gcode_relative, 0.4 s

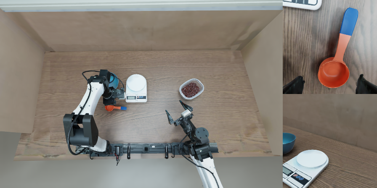R 216 -145 226, 85 53 2, 52 -84 12, 91. L 297 212 117, -5 -11 -99, -99 -12 7, 50. Camera 38 26 912, 35 1 -94, -2 -100 -1

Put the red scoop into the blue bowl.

T2 G91 G1 X-16.8 Y-14.1 Z-28.2 A2.3 B0.2 C-7.6 S50.3
